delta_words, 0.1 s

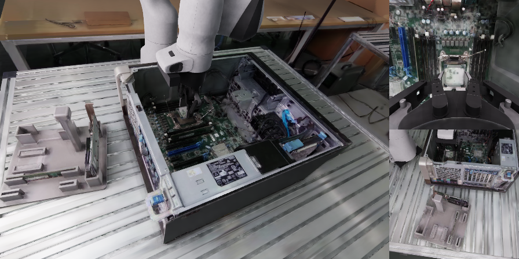R 36 420 448, 1 100 1, -42 0 91, 40. Camera 492, 11 75 65, 99 -15 0

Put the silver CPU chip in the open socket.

R right 1 down 7 tipaway 0 close 11
